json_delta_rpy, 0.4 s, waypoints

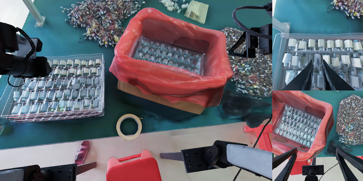R 276 -354 302, 47 -1 -88, -1 -100 0, 98. L 387 314 121, 53 0 -85, 1 -100 0, 25. Camera 50 16 550, 44 -11 -89, -11 -99 6

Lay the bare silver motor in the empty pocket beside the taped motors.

{"right": {"position": {"x": 0.0, "y": -0.1, "z": 0.1}}, "left": {"position": {"x": 6.0, "y": 0.2, "z": 29.8}, "rotation": {"roll": 0.1, "pitch": -3.4, "yaw": 0.0}, "grip": 0.25}}
